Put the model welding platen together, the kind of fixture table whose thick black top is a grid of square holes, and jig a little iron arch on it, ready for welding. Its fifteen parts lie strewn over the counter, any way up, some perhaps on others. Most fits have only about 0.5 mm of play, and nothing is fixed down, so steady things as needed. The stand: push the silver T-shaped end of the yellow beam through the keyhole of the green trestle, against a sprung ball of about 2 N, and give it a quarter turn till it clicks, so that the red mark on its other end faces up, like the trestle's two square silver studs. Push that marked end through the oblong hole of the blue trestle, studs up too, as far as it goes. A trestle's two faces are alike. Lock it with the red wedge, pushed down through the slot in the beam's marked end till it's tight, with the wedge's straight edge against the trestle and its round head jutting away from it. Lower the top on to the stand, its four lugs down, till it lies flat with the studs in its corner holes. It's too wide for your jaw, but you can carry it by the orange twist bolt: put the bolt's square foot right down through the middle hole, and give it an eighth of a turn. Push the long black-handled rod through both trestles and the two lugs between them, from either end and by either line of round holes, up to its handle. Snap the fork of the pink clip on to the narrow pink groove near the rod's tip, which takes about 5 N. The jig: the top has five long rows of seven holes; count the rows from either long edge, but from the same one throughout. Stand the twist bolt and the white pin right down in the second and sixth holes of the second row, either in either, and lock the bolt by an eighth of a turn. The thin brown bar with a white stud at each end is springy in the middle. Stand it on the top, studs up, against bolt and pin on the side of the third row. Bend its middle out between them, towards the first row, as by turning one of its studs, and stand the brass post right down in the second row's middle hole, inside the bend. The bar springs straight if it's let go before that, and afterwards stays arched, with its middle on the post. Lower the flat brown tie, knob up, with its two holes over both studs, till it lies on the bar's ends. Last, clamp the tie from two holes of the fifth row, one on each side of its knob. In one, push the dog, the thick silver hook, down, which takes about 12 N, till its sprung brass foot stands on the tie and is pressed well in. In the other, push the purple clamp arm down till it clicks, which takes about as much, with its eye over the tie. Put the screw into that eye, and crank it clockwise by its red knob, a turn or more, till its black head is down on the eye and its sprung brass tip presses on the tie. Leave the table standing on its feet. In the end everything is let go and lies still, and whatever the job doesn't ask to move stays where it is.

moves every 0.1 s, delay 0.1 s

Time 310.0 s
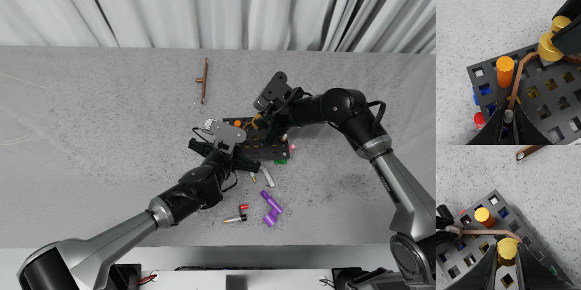C568 R522652330446579529554506584014 L508660318529563572593498463008

R500481499509499500490
R501481496509499500490
R503480495509499500490
R503481495509499500490
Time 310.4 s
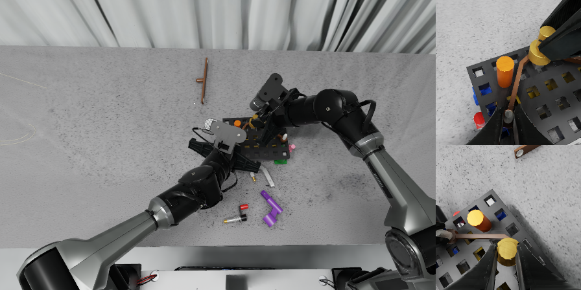C568 R521655330446579529554506584014 L508660318529563572593498463008

R503483495508499500490
R504483494508499500490
R504485494507499500490
R504487494507499499490
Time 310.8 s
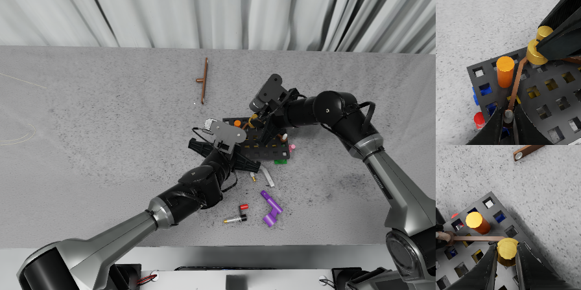C568 R521655331445578531554505584014 L508660318529563572593498464008

R504486494506499499490
R504486494506499499490
R505486493506499499490
R505486493506499499490
